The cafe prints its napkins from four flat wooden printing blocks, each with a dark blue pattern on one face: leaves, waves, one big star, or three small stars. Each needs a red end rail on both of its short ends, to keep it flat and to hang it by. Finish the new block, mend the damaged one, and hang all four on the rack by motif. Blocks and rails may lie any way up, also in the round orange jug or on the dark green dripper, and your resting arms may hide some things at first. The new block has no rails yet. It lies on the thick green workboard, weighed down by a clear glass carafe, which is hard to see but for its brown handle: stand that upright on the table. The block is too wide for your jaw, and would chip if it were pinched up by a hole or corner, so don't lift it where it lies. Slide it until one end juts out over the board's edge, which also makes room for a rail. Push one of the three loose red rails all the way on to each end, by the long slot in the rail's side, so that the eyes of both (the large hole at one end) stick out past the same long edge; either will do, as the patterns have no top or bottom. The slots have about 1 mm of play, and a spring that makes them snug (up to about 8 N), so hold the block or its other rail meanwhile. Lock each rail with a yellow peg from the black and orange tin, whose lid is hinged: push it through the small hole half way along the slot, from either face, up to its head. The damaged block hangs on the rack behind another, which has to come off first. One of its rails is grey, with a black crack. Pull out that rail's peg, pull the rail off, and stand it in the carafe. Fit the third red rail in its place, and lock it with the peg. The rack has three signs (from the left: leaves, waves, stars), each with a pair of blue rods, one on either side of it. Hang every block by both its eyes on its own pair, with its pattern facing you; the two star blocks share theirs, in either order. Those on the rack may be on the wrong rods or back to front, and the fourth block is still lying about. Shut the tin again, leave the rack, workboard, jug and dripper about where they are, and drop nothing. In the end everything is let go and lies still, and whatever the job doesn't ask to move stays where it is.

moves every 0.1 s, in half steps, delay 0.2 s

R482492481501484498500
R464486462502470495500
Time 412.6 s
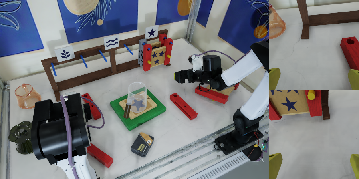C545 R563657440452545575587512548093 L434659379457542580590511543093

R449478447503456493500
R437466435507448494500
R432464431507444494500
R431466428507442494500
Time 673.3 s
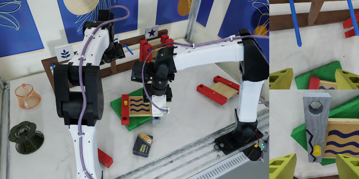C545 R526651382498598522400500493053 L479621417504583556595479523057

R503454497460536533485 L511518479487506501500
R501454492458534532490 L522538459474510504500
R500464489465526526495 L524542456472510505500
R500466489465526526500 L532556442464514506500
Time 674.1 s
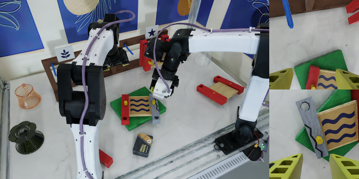C545 R529642384480598496405482525036 L484627411506590544596483521057

R492476494470524528500 L522562431458518510500
R486476498471526531500 L522564425456518511500
R480476500469528537500 L519562417453520512500
R480476502473524532500 L515554426458516512500
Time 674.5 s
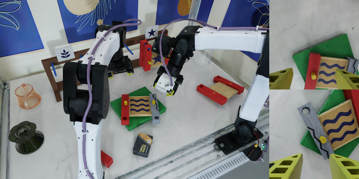C545 R531641384473595486410480538036 L488634404506595530598489517057

R481474505471526535500 L516560418453518512500
R476470505470528539500 L517562411451520513500
R481470503474524534500 L511552420458518512500
R480464506472526538500 L504536436467514512500
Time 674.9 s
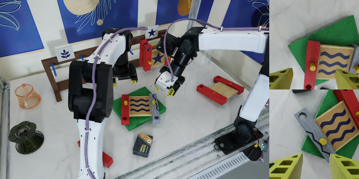C545 R532641384464591479417479552036 L492641397505599515599494512057

R477462507469526541500 L494520454476510509500
R477470512466532544500 L489510465482506507500
R472476518465536546500 L489510469483506508500
R465482520466536548500 L489510469484506506500
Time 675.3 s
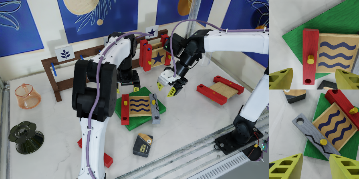C545 R533641385452583473427479565036 L495645392503600506600497509057

R461482524468538549500 L489510469484506506500
R464478528469538550500 L492508473484506506500
R466472529470536553500 L494508478487504505500
R474466526470532553500 L497502488492502503500
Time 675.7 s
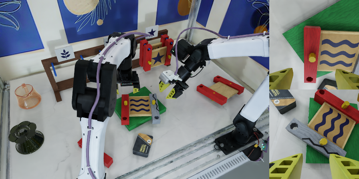C545 R533646387437572471445485582036 L494646390502600503600498507057

R477460523473528552500 L500494496
R480454520479520548500 L501490503
R483448514483514543500 L502490505
R486448511487510540500 L502492505
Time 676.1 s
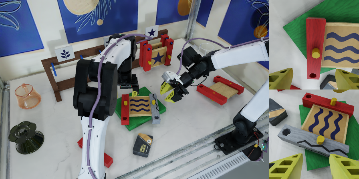C545 R533650388424559474463493593036 L493647387499600496600501506057

R492452508488508538500 L502494505
R498456504487508536500 L501496503
R496456505493504532500 L501496503
R492452508499502528500 L501496503
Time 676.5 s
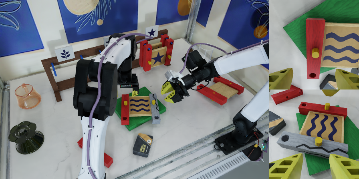C545 R533650389416549476472499596036 L493647387500600497600501506057

R489452510504498526500 L501496503
R492454509506498522500 L501496503
R493460506505498519500 L501496503
R494462504505498519500 L501496503
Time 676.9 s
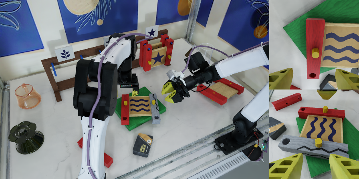C545 R533649389413544476474502597036 L493647387500600497600501506057

R494468504504496517500 L501496503
R497478503503498512500 L501496503
R497488503502498505500 L501496503
R497494501 L501496503
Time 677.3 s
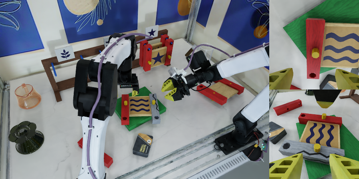C545 R533645389411538476474499597036 L493647387500600497600501506057

hold
hold
hold
R487516499 L500522500503502499500
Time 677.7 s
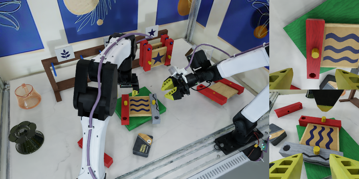C545 R533644390410537476473498596036 L493647387500600497600501506057

R473534497502502501500 L499546502503504497500
R476534500 L498544499
R474550495 L498546499
R475548502502506496500 L499540506504504495500
R475546502502506495500 L499540502503504497500
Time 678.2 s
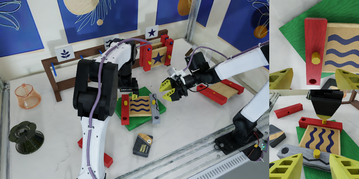C545 R530646389410534475472497596036 L493652387499600497600501505057

R479546504501508494500 L499536502503504497500
R482540505502508495500 L502532501
R485540504501508494500 L498530499
R488538503501506492500 L498526499
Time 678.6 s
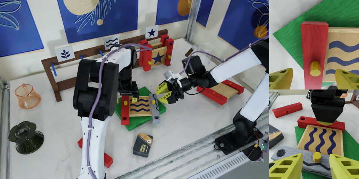C545 R527649388409533475472496596036 L493657387500600498600500504057

R488538503501506492500 L499520497
R488540503500506491500 L497516497
R486544503500506491500 L498514495
R487544501499508493500 L497514492
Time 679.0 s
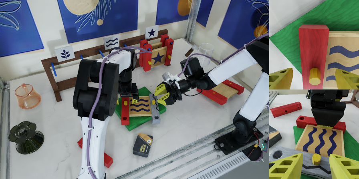C545 R525651388409533475472495596036 L493660388500600500600500504057

R490538502501508494500 L496514489
R494532504501508494500 L496514489
R495528507501506492500 L498510490
R496528505500506491500 L502502496
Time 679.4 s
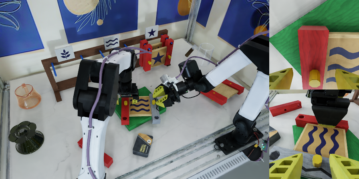C545 R524653387409533475472496596036 L493661388500600500600500504057

R498530504500506491500
R498530504500506491500
R498524504499506493500
R499516502500504496500
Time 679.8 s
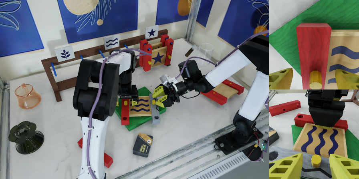C545 R524654387409534476473496596036 L493662387500600499600500503057

R500508500
R501504498
hold
hold
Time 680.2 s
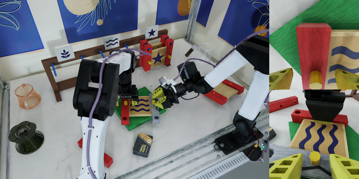C545 R523656388409536478475496597036 L493662387500600499600500503057

hold
R501500498500500500495 L500498500499500497495
R501500498500500500495 L500498500499500497495
R500500500500500500490 L500500500500500500490
R500498500500500500490 L498500499500500500490
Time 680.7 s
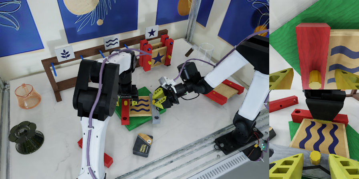C545 R523656388409536478475497597032 L494661387501600499600500503055

R499498502500500500490 L497500501500500500490
R499498502500500500490 L497500501500500500490
R499498502500500500490 L497500501500500500490
R499498502500500500492 L498500499500500500490
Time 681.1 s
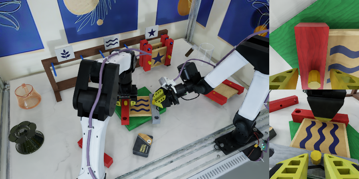C545 R524657388410536478475497597018 L494661387501600499600499502040

R499498502500500500493 L502500501500500500490
R499498502500500500495 L503500499500500500490
R499498502500500500495 L503500499500500500495
R499498502500500500505 L503500499500500500495
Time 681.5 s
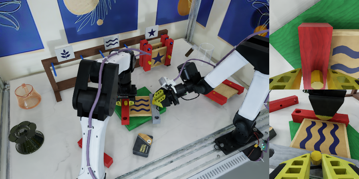C545 R523657388410536478475497597014 L493661387501600499600499503033

L502500501500500500495
L500500500500500500505
hold
hold
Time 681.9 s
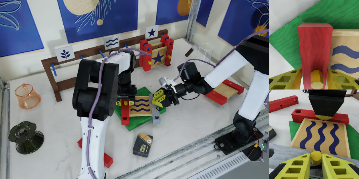C545 R523657388410536478475497597014 L493661387501600499600499503033

R500490500
R500482500
R500476500
R500468500
R500460500
R499454502
R497446501
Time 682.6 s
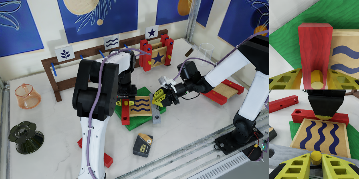C545 R524656388410538478475498597014 L493661387501600499600499503033

R497438501504498506500
R497430501506498507500
R498432499504498506500
R498450499504498506500
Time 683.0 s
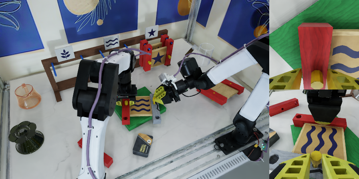C545 R524651388410538478476499597014 L494661387502600499600498503033

R502472495
R503488493
R502488495
R502486495
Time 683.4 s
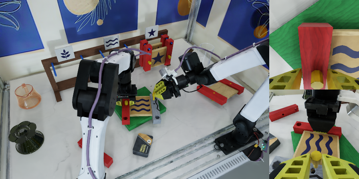C545 R523645388410537479476497597014 L494661387502600499600498503033

R502484496
R502484496
R500488496
R499492497
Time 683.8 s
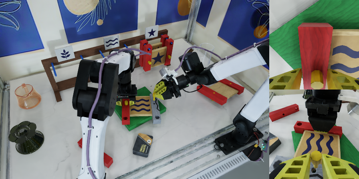C545 R523645388410537478476497597014 L494661387502600499600498503033

R499496497
R499496497
hold
hold
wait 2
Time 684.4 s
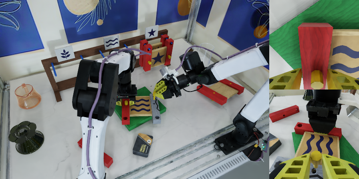C545 R523644388409537478475496597014 L493661387502600499600498503033

hold
hold
R493494495515498496500
R487490490530496491500
R486486487544494489500
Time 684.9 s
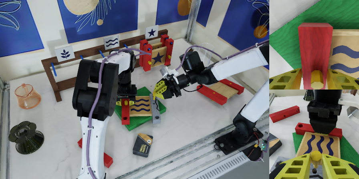C545 R523643388410536478475497597014 L493661387502600499600498503033

R489492491552496486500
R497504497556496483500
R503510499555498478500
R506510501558496477500
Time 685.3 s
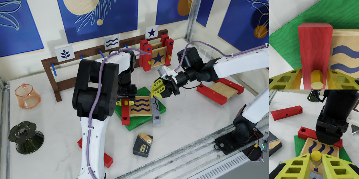C545 R520638383411541478468480593014 L493661387501600499600499503033

R511506500558496477500
R515504500558494477500
R520504500558494477500
R523502501558492477500
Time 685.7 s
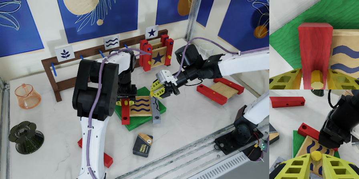C545 R520635379415551484460460583014 L493661387501600499600499503033

R526500500558492477500
R530500502559490476500
R532498501557488475500
R538508499553486469500
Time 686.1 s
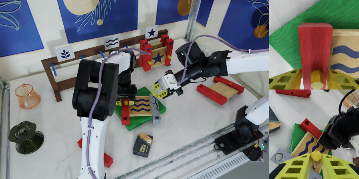C545 R522633375420559491451444567014 L493661387501600499600499503033

R541516492548484464500
R545534482539484456500
R550546476531482450500
R552556475520484445500
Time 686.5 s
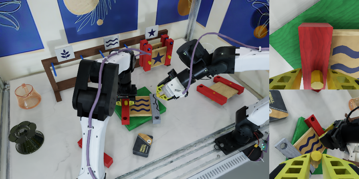C545 R526631371427569496438438548014 L493661387501600499600499503033

R553566473512486442500
R556576472508486436500
R559576469508484436500
R559572476513480440500
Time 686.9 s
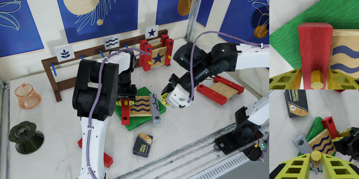C545 R531634363443582493422449536014 L493661387501600499600499503033

R557568479519476443500
R551568488526470450500
R542568494533466455500
R533568504536462463500
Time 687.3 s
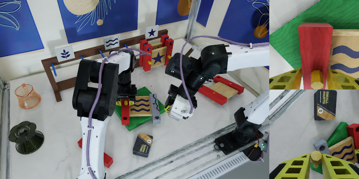C545 R536641356465593489408469525014 L493661387501600499600499503033

R526568511539460467500
R521568516541458472500
R521568518542456473500
R521570518542454475500
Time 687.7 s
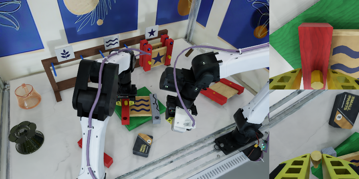C545 R539648352478597494402478504014 L493661387501600499600499503033

R522578519542454473500
R522584520540456474500
R518582523536462477500
R517568525530472481500
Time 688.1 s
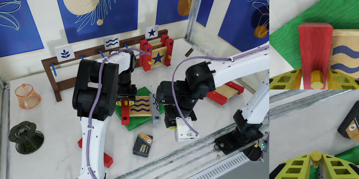C545 R540654351486599503403487480014 L493661387501600499600499503033

R517562527526480485500
R516556524523486488500
R518558523521490487500
R519552521519492486500
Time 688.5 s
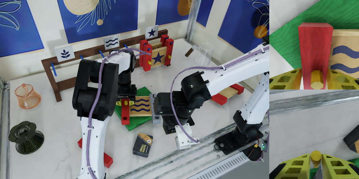C545 R540661351488599509406491467014 L493661387501600499600499503033

R520548524517494486500
R521546522516494488500
R523548523515494487500
R526550525515496485500
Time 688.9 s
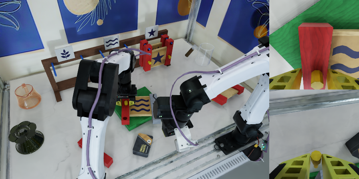C545 R539664351487599511407492465014 L493661387501600499600499503033

R524550524515496485500
R524544524515496485500
R526538525515496485500
R526534525515496485500
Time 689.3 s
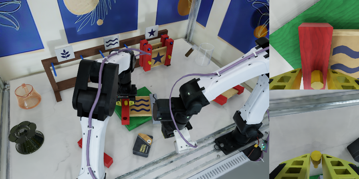C545 R539667351487599511407492465014 L493661387501600499600499503033

R529534524515496485500
R529534524515496485500
R529534524515496485500
R525528522515498487500
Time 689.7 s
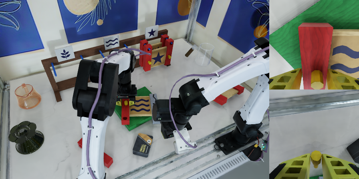C545 R539667351487599511407492464014 L493661387501600499600499503033

R515514515510498491500
R507504510506500496500
R503500503
hold
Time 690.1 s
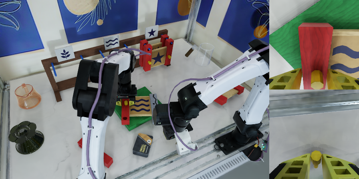C545 R542671354493598516407499463014 L493661387501600499600499503033

hold
hold
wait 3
R503500499500500500521
R503498499500500500521
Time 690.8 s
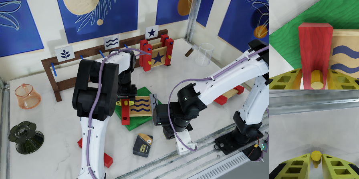C545 R542671354493598517407500463014 L493661387501600499600499503033

R503500499500500500513
hold
hold
hold
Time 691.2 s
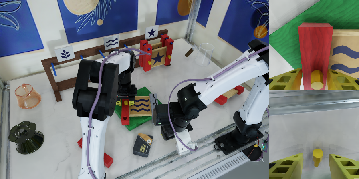C545 R542671354493598517407500463034 L493661387501600499600499503033

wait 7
R500478500
R498458499
R496440500
R487424499
R477396507505508509500
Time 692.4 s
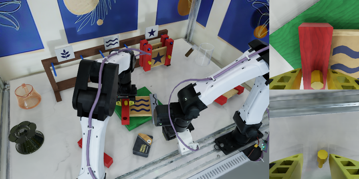C545 R544670354496598518407503463034 L493661387501600499600499503033

R473378517513514506500
R461386533524524506511
R458406545531532505511
R464442552535538500517
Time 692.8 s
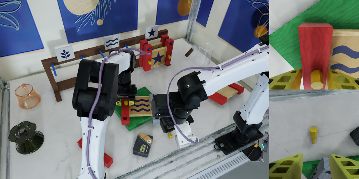C545 R539656355492598520406499465037 L493661387501600499600499503033

R467466551534538497512
R474476543529532498506
R478490534523524501500
R483504528519520502500
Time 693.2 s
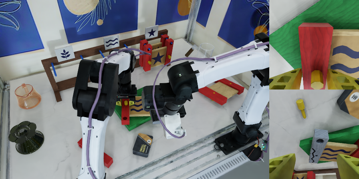C545 R531646360494593535402501480056 L493661387501600499600499503033

R483516523516516503500
R480516520514512504500
R479514517511510505500
R478514515508510506500
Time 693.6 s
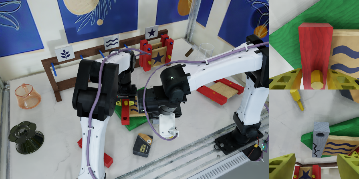C545 R530648363498590543401504488056 L493661387501600499600499503033

R475518513508510506500
R472520514508508508500
R472516514508508508500
R475510511507506510500
